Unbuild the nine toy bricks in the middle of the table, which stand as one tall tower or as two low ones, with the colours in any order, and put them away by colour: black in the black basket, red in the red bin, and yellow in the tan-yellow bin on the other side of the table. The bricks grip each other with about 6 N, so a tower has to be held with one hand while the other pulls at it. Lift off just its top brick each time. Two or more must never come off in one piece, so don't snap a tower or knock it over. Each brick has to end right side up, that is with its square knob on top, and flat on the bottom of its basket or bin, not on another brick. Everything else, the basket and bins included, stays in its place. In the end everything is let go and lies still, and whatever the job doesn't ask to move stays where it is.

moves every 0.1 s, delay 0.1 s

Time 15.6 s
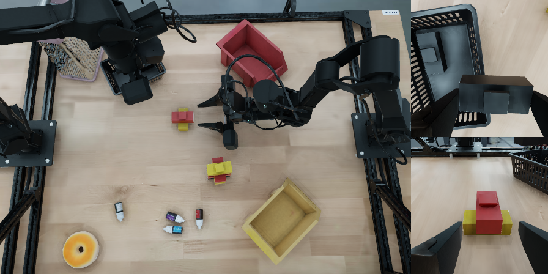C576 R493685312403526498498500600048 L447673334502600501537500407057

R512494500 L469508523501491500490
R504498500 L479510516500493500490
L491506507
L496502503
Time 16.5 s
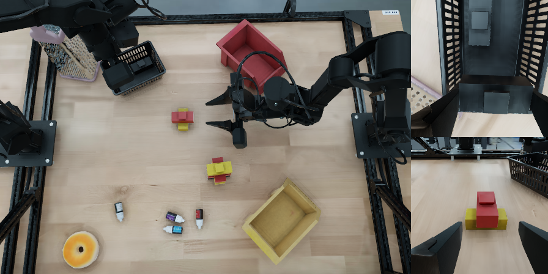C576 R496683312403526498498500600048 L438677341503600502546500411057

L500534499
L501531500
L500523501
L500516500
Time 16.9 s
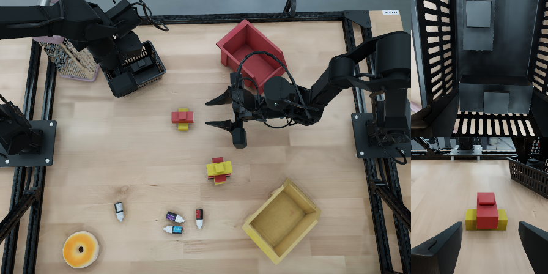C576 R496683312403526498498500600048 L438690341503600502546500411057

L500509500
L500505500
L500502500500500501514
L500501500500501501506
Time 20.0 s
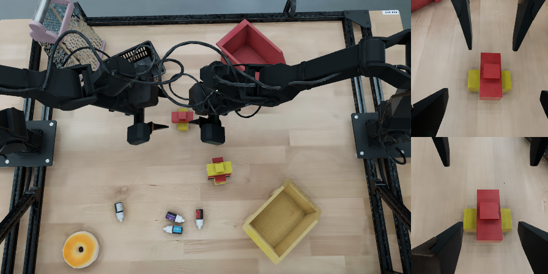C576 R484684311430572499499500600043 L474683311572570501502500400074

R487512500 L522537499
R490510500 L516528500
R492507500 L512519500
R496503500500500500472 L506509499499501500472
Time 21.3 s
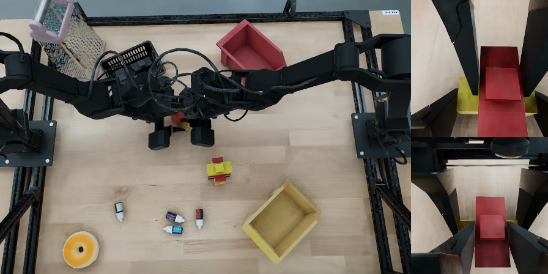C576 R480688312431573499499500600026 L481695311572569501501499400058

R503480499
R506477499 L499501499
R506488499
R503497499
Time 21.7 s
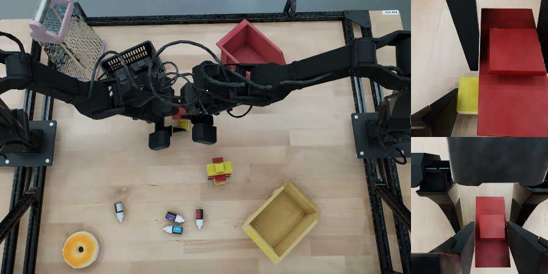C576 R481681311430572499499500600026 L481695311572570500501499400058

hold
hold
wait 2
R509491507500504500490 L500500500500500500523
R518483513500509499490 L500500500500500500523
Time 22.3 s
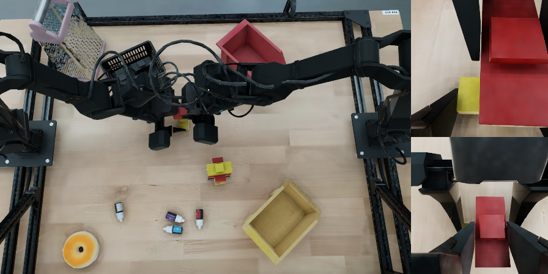C576 R483680312430572499499500600026 L481695311572570500501499400062

R532478524499517498490 L496496500500500500517
R541476531499522497490 L493490501
R547478535499526497490 L488481501
R549481537499528497490 L484476501
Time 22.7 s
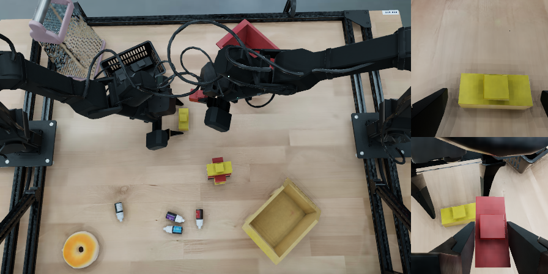C576 R497670323435574518527500596026 L478692311572570501502499400078

R551487537498529497490 L474463500
R551490537498529497490 L467452500
R551496537498529498490 L462446500
R551500536498528498490 L461443501
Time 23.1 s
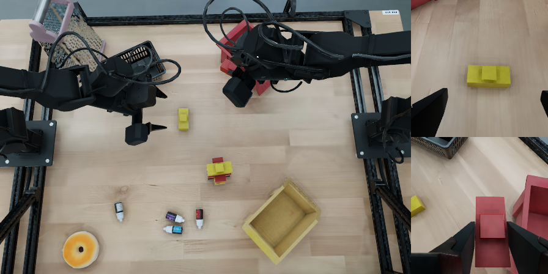C576 R517665338450577540563500578026 L467674311572570501502499400078

R543506531498523498490 L465448501
R537509527498518499490 L470456500
R525511518499512500490 L478468500
R517512512499509500490 L484476500
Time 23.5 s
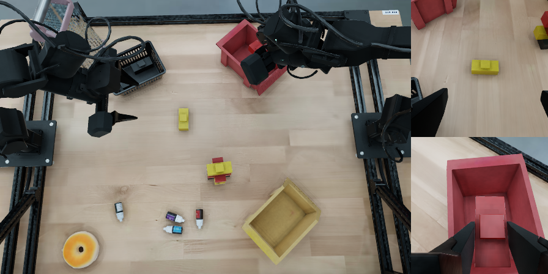C576 R532668350464578550581500558026 L454656310572570500502499400078

R507507505499505500490 L492488501
R502502502 L498495500
hold
hold
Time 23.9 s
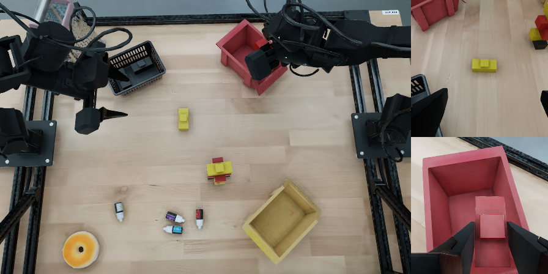C576 R534670351466579551584501555026 L453653310572570500502499400078

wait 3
R500517501500499499490
R500533501
R501541501
R500538500
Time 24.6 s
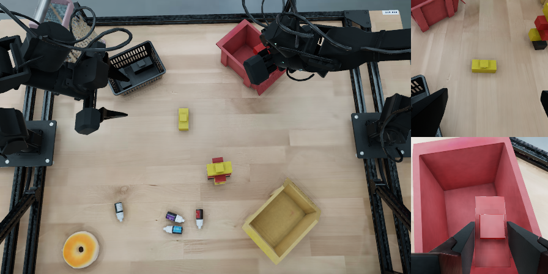C576 R534680351466579551583500555026 L453653310572569500502499400078

R499528500
R500519500
R500510500
R500505500
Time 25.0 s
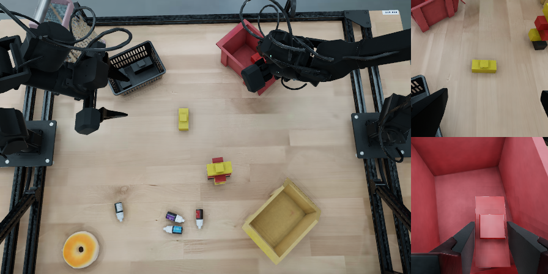C576 R534689351466579551583500555026 L453653310572569500502499400079

R500502500501500500514
R500502500501500500506
hold
hold
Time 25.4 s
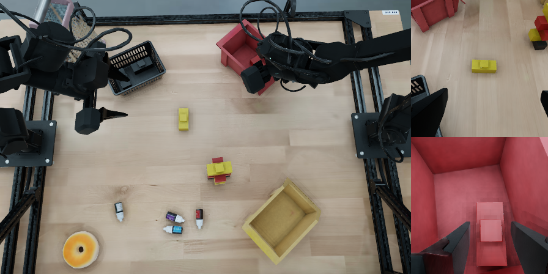C576 R533689351466578552583500555033 L453653310572569500502499400079

hold
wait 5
R501483500
R501466500
R497453498499497500500
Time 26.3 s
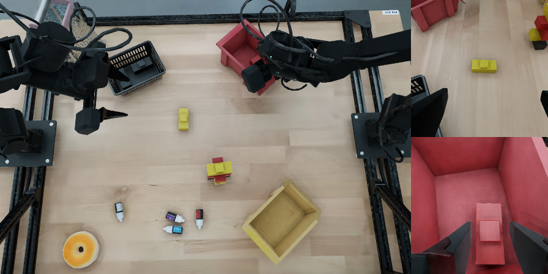C576 R534683351466579552583500555032 L453653310572569500502499400079

R494451495498495499500
R476459481494487496540
R459468469492479493540
R448484461490473490537
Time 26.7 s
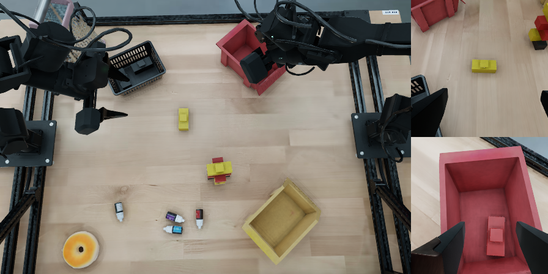C576 R525667344463584540573500568062 L453653310572569500502499400079

R445495459490471489518
R445507458491470488507
R447513459493470487500
R448520461495471486500
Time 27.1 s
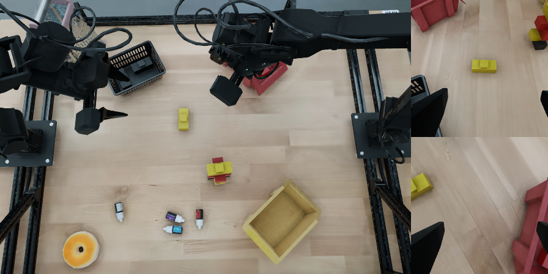C576 R503669328467593514540500592079 L453653310572569500502499400079

R449523462496471486500
R456526467497476488500
R463526472499481491500
R474522482500488494500
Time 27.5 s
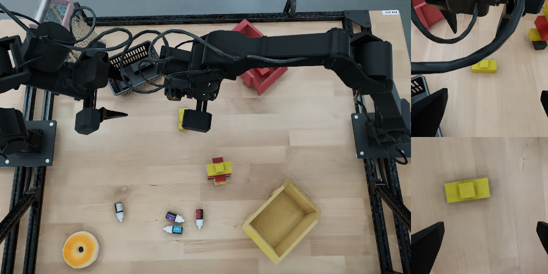C576 R486679314482598501507500600079 L453653310572569500502499400079

R483518488500491495500
R492509495500496497500
R497502498
hold
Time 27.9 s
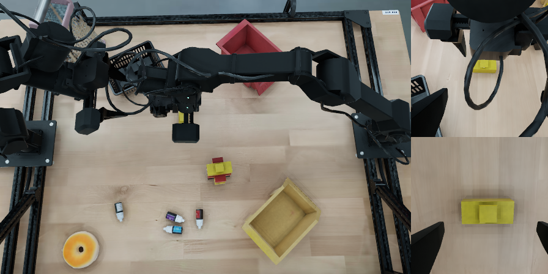C576 R482684311486599500499500600079 L453653310572569500502499400079

hold
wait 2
R499512500499499501494
R498525500499499501494
R498527500500500500495
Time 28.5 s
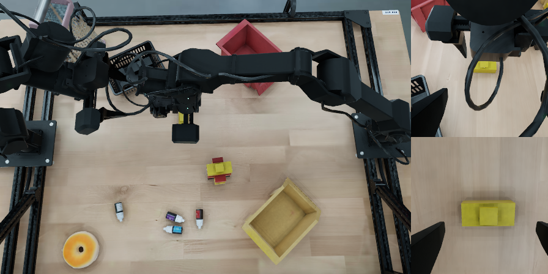C576 R481688312485599500499500600075 L453653310572569500502499400079

R498521499
R498510500500500500472
R500504500500500500473
R500501500500500500482
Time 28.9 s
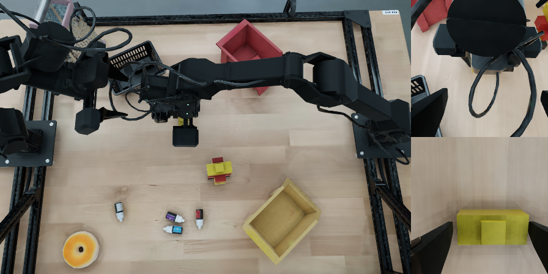C576 R481694311486599500498500600058 L453653310572569500502499400079

R500501500500500500489
R500501500500500500489
R500501501500500500489
R500495500
R500488500
R501479500
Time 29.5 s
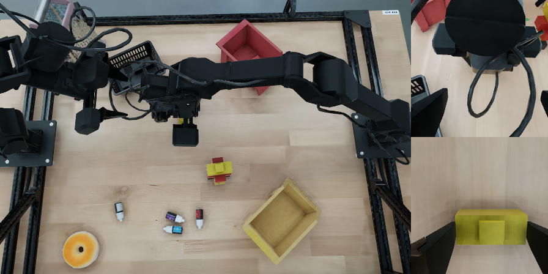C576 R481692311486599500498500600058 L453653310572569500502499400079

R502472500
R502481500
R500493500
hold
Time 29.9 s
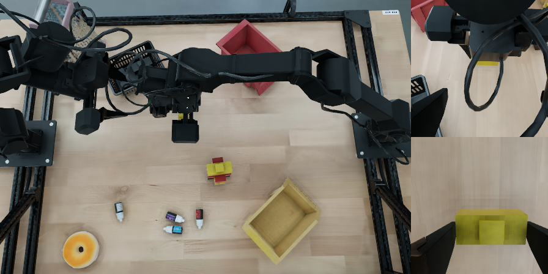C576 R481685311485599500499500600058 L453653310572569500502499400079

hold
hold
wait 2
R511495494500494500490
R523491488500488499490
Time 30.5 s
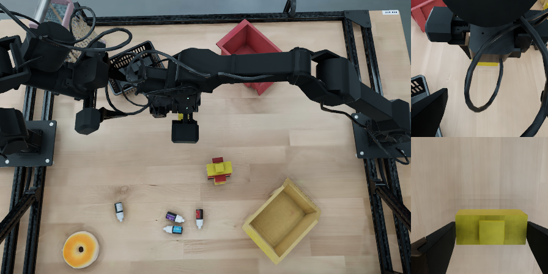C576 R483684311486599500497500600058 L453653310572569500502499400079

R537489480501479499490
R546487475501473500490
R550488472501468500490
R549489471501466499490
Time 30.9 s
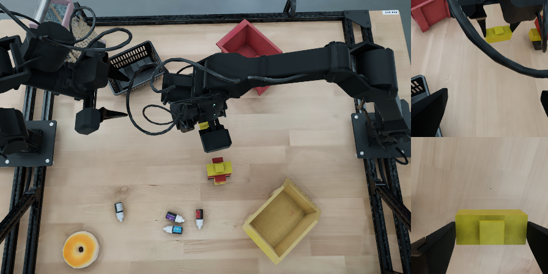C576 R499679302487599495463500593058 L453653310572569500502499400079

R546489469501465499490
R544489469501464500490
R542489469501464500490
R541490468501464500490
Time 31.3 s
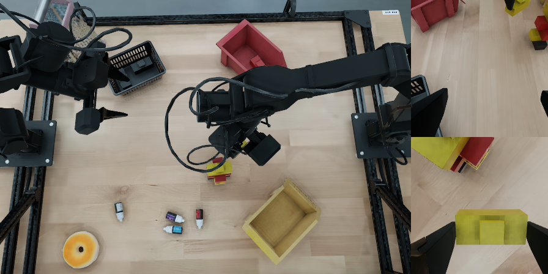C576 R517674290491599491423499563058 L453653310572569500502499400079

R539490467501463499490
R538490465501463500490
R536491463501463500490
R534491463501463500490
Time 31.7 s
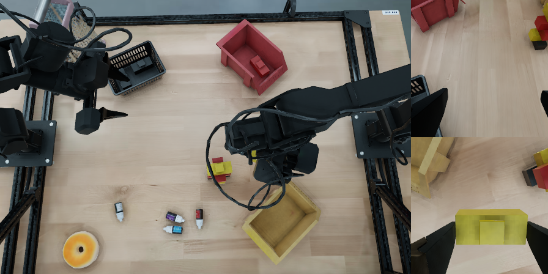C576 R532670276497599489401499517058 L453653310572569500502499400079

R532491461501464500490
R530491459501464500490
R527494457501465500490
R523495455500465500490
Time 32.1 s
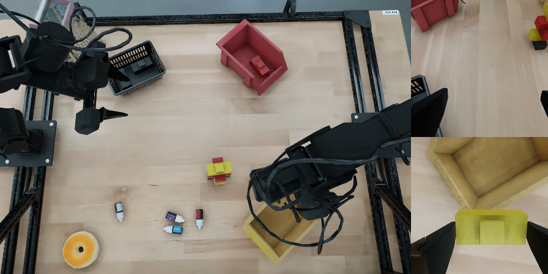C576 R545666260504599490406500467058 L453653310572569500502499400079

R516501459500470501490
R510506464500475501490
R504512477501483500490
R501514487500488500490
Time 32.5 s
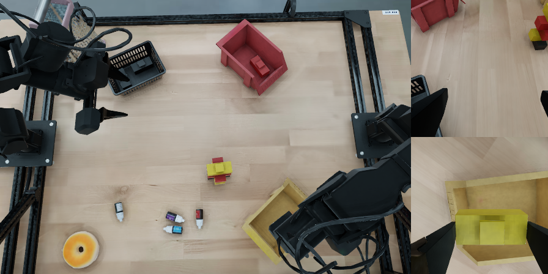C576 R550668246507599492423500436058 L453653310572569500502499400079

R500510495500494500490
R500504498
hold
hold
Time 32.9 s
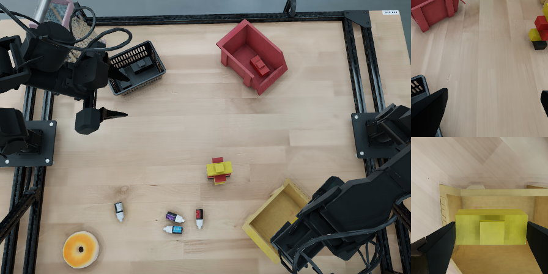C576 R550671245507599492427500432058 L453653310572569500502499400079

hold
R500512501
R500525502
R499534501
R498537500
R499533500
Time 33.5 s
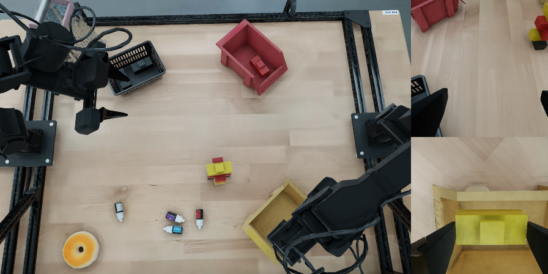C576 R550682246507599492427500432058 L453653310572569500502499400079

R499526500
R499518499
R500513500
R500508500
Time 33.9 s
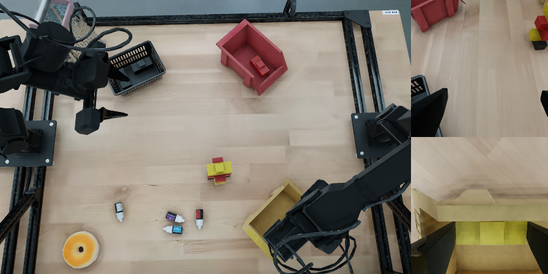C576 R550691246507599492427500432058 L453653310572569500502499400079

R500504500
R500502500500500500514
R500501500500500500506
hold
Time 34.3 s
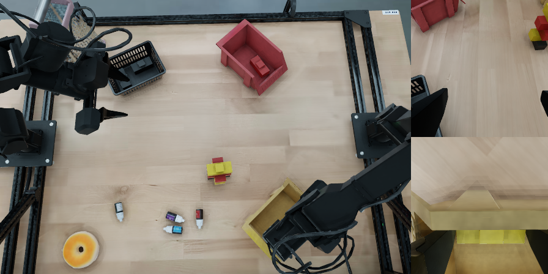C576 R550692246507599492427500432066 L453653310572569500502499400079

hold
hold
hold
hold
R500484501 L508500495501509500469
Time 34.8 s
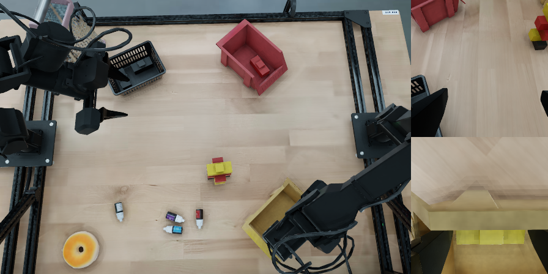C576 R550692245507599492427500432064 L453653310572569500502499400079

R500468500 L517501489500517499469
R500453501500501500500 L530507484500528496479
R499447502 L538514481499535495500
R481452513501508501516 L542517481499539494500
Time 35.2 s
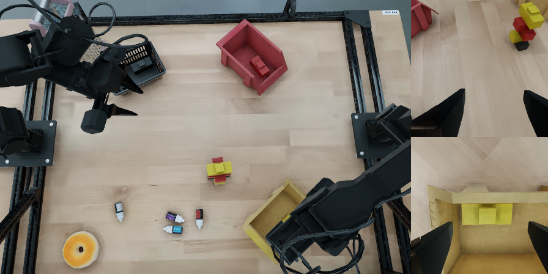C576 R549676245507599492426499433064 L463656305571566475468499405048

R465460524502515501516 L542519482498539495500
R449473534503521502511 L542522484497539496500
R444481538504523502500 L542523485497539496500
R441489540504523502500 L542525485497538496500
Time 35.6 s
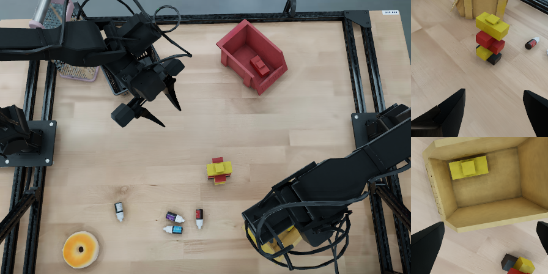C576 R531664257503600494411500454079 L481664300551560438424499436048

R440492540504523502500 L543526484496537497500
R448496535503520501500 L537525485496531499500
R455499531503517501500 L532523487496526500500
R468503521502511500500 L524517489498518500500
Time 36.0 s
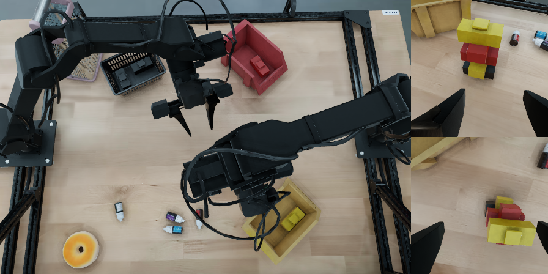C576 R509662271500600499402500480079 L497675295521554419403499475048

R478507515501507500500 L517512490499513499500
R490505506501503500500 L508507494499506500500
R497501502 L503503498
hold
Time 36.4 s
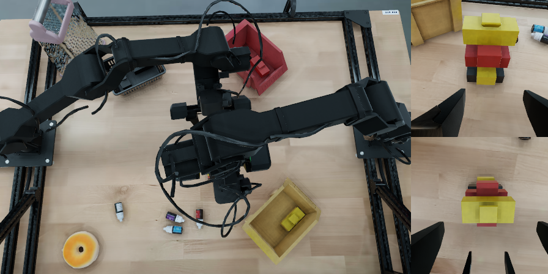C576 R503664274500600500401500487079 L500678292511553416401499487048

hold
hold
hold
R500508501500500500494 L502502488500500500493
R500517501499500500494 L503504475500500500493
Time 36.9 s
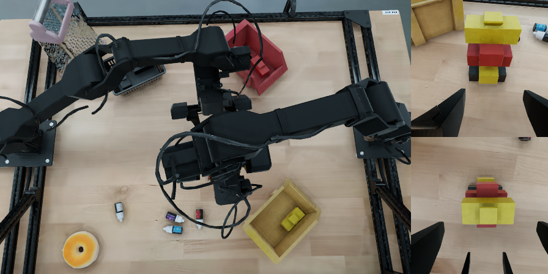C576 R504665274500600500401500486078 L500678291511553416401498486046

R499520501 L503505471500500500495
R499518500 L503504473
R499513501 L502502480
R500510500 L502502485
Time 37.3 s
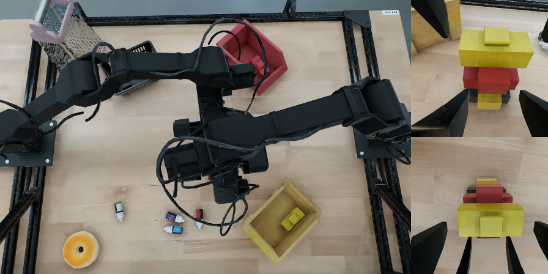C576 R504672275500600500401500487074 L502680280511553416401498486042

R500506500500500500472 L500501492500500500472
R499503500500500500472 L500501497500500500472
R499501500500500500482 L500501499500500500482
R500500500500500500489 L500500499500500500489
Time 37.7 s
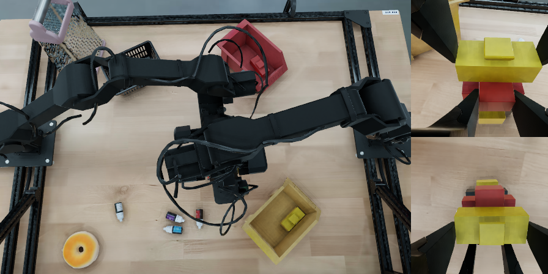C576 R503674275500600500401500487058 L503680278511553416401499486026

R500500500500500500489 L500500500500500499489
R500501500500500500489 L500500500500500500489
R500498500
R501495500
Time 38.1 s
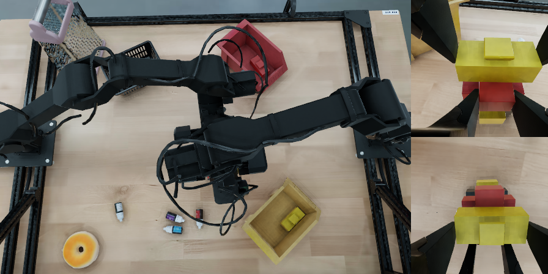C576 R503674275500600500401500487058 L503680278511553416401499486026

R500490500
R500486500
R499479500
R499475500 L499502500
